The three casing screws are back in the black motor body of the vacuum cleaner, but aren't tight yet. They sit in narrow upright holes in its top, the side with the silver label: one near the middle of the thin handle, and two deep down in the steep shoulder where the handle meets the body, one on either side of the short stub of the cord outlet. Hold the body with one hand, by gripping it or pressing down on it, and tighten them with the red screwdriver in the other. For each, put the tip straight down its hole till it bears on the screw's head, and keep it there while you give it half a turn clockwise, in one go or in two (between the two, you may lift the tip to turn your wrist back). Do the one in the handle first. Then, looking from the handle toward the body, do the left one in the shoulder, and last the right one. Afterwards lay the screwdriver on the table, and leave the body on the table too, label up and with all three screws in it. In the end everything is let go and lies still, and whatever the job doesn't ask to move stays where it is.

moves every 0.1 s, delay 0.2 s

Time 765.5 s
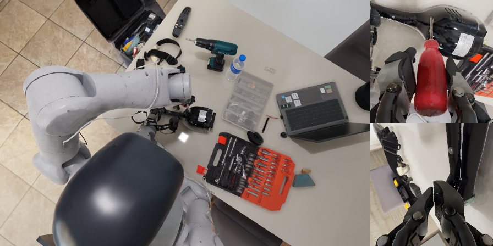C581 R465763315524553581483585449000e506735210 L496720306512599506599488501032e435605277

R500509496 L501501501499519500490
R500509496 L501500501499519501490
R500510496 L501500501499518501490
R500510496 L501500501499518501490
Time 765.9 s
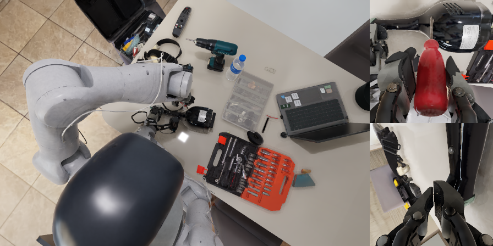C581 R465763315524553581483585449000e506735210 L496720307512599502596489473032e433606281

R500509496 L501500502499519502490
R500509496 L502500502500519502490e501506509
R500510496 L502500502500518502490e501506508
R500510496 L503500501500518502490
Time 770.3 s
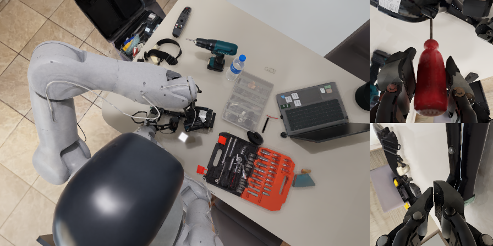C581 R465763315524553581483585449000e506735210 L496720305508599509403510478032e425616298

R500509496 L501499502499515499490e497498499
R500509496 L500498502500512500490
R500510496 L501498501500506500490
R500510496 L501498500
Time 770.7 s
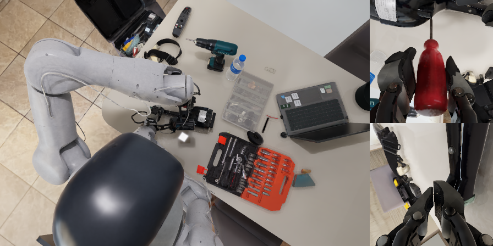C581 R465763315524553581483585449000e506735210 L496720306510599506400510502032e421618301

R500509496 L501498500
R500509496 L501498500
R500510496 L501498500
R500510496 L501498500
R500509496 L501498500
R500509496
R500510496 L501494500
R500510496 L501488500
R500509496 L499485499501500498490e497481483
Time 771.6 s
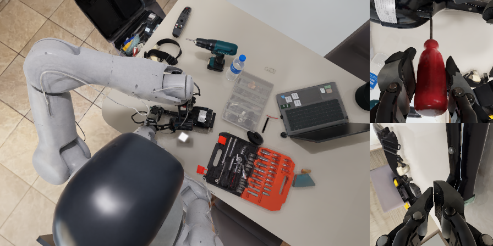C581 R465763315524553581483585449000e506735210 L496720306510599506401510505032e421618301

R500509496 L497484498503500496490e494475477
R500510496 L492487500505500497490
R500510496 L491491503506500497490
R500510496 L495495504500476495490e503480473
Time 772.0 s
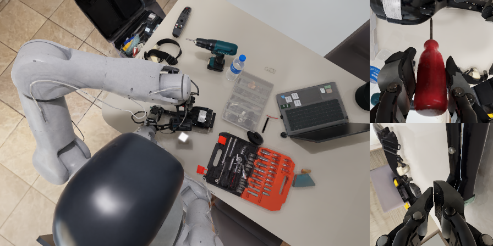C581 R465763315524553581483585449000e506735210 L495714305513599507401513505032e419612295

R500509496 L498498502494453494490e516476462
R500509496 L498498507494442495490e521479461
R500510496 L497499508493438495490e518485466
R500510496 L497499508492434495490e515489472
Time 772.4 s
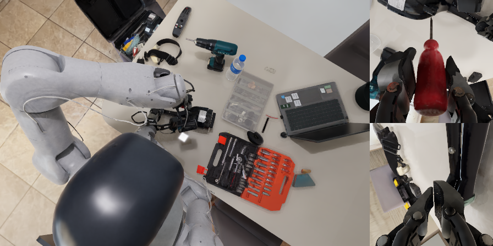C581 R465763315524553581483585449000e506735210 L494713304516598508406518470032e420606287

R500509496 L496499507491432495490e512493479
R500509496 L496499506490432494490e507495487
R500510496 L495499505490433495490
R500510496 L495500503490437495490
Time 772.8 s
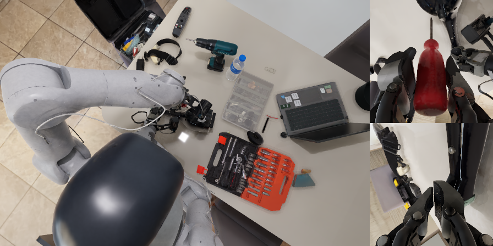C581 R465763315524553581483585449000e506735210 L494713305517598509458516411032e424602279

R500509496 L496500501491442495490
R500509496 L497500501491446495490e491504513
R500510496 L498500500491447495490e488505518
R500510496 L500501497490447494490
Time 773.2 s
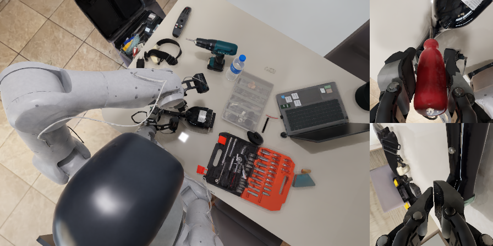C581 R465763315524553581483585449000e506735210 L492713306517598511546502411032e425602278

R500509496 L500501498490447494490
R500509496 L499501499491447494490
R500510496 L498500499491447494490
R500510496 L500500499493465499490
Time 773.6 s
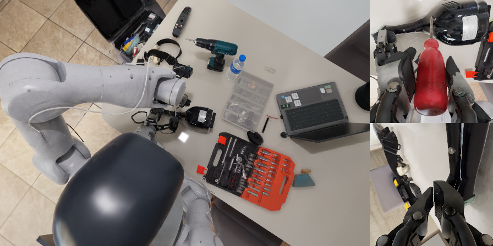C581 R465763315524553581483585449000e506735210 L493713305517598511595487472032e422603282

R500509496 L502500502496481503490
R500509496 L506499503499491502490
R500510496 L505500502498493502490
R500510496 L504500501497492503490
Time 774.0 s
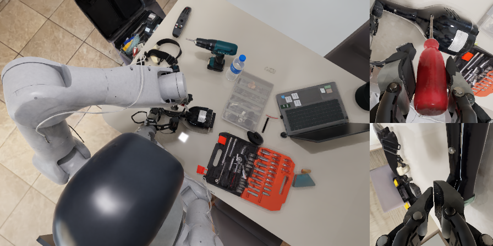C581 R465763315524553581483585449000e506735210 L494713304515598510598484515032e425603280

R500509496 L505500502498492503490e518501488
R500509496 L503500502499496502490e513500489
R500510496
R500510496
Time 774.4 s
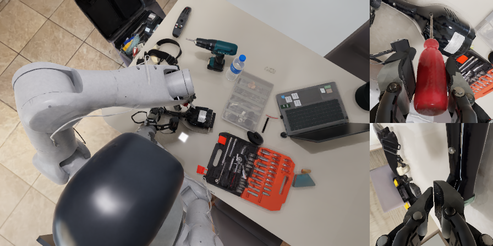C581 R465763315524553581483585449000e506735210 L496713304511599507596488525032e430603277

R500509496
R500509496
R500510496
R500510496
